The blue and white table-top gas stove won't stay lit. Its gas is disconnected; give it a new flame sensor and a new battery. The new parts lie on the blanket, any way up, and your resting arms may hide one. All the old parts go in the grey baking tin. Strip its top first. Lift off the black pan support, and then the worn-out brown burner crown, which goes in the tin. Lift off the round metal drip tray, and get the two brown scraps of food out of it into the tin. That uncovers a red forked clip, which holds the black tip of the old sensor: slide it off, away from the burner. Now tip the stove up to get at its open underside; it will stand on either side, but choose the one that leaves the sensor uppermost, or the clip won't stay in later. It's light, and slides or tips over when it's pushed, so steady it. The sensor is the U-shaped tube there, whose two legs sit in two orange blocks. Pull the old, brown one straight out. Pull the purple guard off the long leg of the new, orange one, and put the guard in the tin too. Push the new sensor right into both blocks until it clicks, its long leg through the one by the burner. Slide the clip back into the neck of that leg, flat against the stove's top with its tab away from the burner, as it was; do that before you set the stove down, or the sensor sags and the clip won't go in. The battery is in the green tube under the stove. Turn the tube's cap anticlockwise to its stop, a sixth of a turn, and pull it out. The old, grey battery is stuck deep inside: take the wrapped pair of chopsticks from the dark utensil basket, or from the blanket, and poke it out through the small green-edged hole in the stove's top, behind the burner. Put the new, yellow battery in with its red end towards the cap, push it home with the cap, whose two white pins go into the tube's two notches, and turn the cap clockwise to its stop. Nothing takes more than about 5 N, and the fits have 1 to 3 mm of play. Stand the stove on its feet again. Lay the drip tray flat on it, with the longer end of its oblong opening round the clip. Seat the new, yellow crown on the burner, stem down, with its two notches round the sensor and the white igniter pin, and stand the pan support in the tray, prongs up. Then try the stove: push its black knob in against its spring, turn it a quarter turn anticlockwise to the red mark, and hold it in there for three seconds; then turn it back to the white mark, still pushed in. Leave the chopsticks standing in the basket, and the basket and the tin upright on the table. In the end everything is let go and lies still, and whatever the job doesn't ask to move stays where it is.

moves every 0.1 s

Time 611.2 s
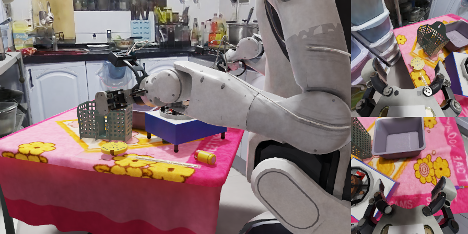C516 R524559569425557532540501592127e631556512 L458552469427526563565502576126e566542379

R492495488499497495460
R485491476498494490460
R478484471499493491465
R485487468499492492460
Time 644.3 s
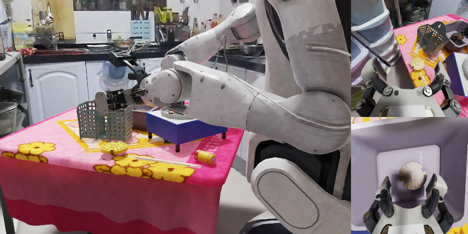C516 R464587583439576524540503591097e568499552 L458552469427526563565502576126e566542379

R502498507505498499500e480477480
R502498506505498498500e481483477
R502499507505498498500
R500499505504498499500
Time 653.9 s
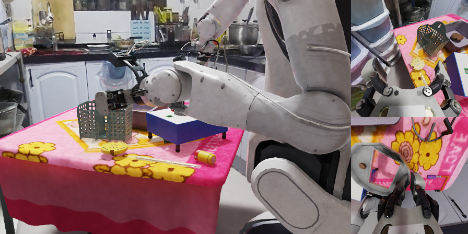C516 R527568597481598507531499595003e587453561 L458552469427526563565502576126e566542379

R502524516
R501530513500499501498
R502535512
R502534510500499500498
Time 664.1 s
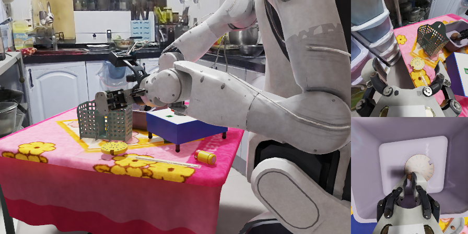C516 R466588577446581523539500592010e561490544 L458552469427526563565502576126e566542379

R499503500501500500518
R499501500501500500518
R500500500500499500514
hold
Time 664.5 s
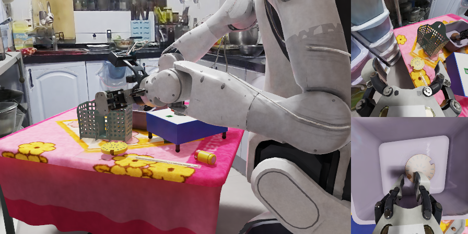C516 R466589577446581523539500592026e561491544 L458552469427526563565502576126e566542379

hold
hold
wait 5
R502482500
R504464500
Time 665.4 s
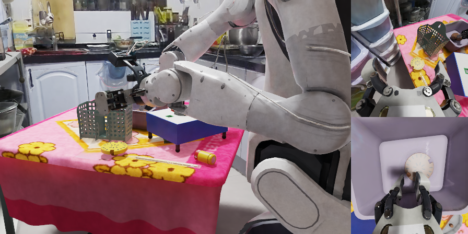C516 R467585577447582523538500592026e562486546 L458552469427526563565502576126e566542379

R514456505499498498500
R526460506497495494500
R533473509498495493500
R531481510499495494500
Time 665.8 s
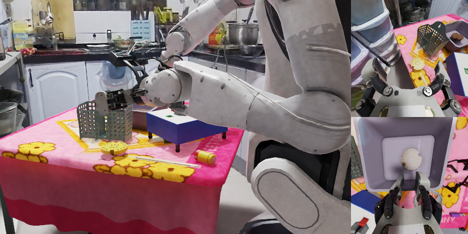C516 R478572580452586517532499595026e567469551 L458552469427526563565502576126e566542379

R532489508498495493500
R532493511498496494500
R533499512499496495500
R535503512500496495500
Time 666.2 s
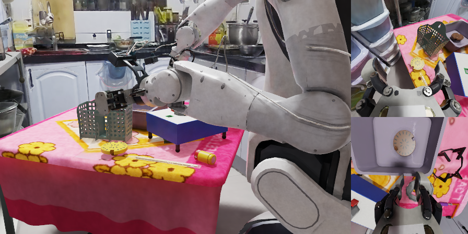C516 R491570584459590512525499597026e573462554 L458552469427526563565502576126e566542379

R534506510500495495500
R534508510499495494500
R534509511499495494500
R520505507500498497500
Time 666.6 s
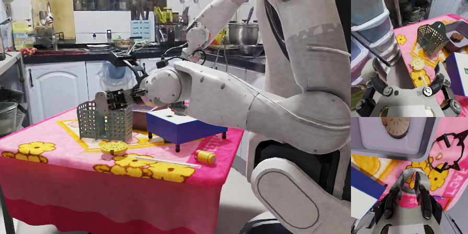C516 R505573588465593508518498598026e577460557 L458552469427526563565502576126e566542379

R519508506500497497500
R526512506500494496500
R533516509500494495500
R520510505499497497500
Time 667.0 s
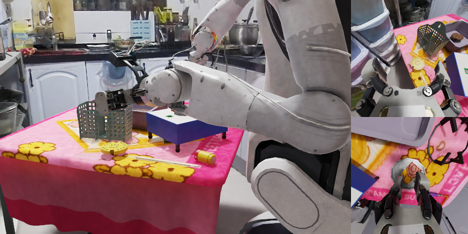C516 R515577590470595506511497599026e580460559 L458552469427526563565502576126e566542379

R519510505499497497500
R525515506500494496500
R530518508500495495500
R520512504499497496500
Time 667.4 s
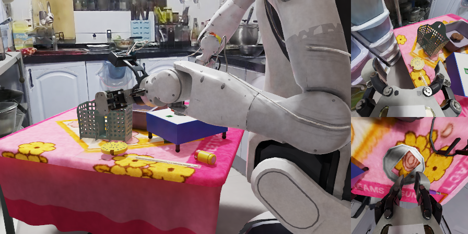C516 R524583592475597503504498600026e581461561 L458552469427526563565502576126e566542379

R515509504500497497500
R515509504500497498500
R515509504500497498500
R513508502500498498500
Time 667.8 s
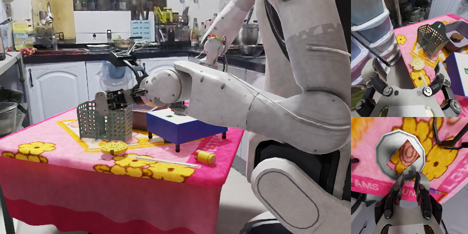C516 R530586594478598502499497600026e582463562 L458552469427526563565502576126e566542379

R509506501499498498500
R508505501
R506504503
R506504502500499499500
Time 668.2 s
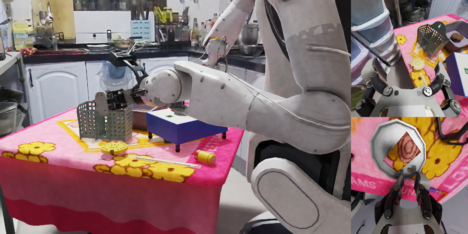C516 R533587595480598501497498600026e582463563 L458552469427526563565502576126e566542379

R506504501
R506504501500498499500
R504503501
R501502501
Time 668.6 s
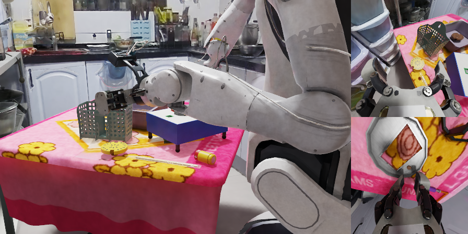C516 R535589595481598500495499600026e582464563 L458552469427526563565502576126e566542379

hold
hold
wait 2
R498507499
R497513499
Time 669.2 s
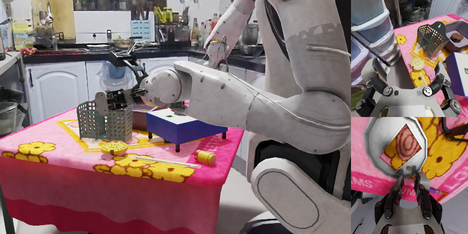C516 R535591595481598501495498600026e582465563 L458552469427526563565502576126e566542379

R496514498
R496508498
R496506498
R496507499
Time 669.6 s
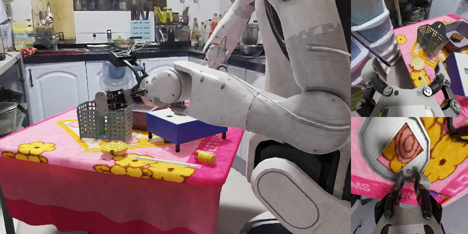C516 R534594595481598501495498600026e581469563 L458552469427526563565502576126e566542379

R496507498
R496506498
R496506498500501500500
R496507499
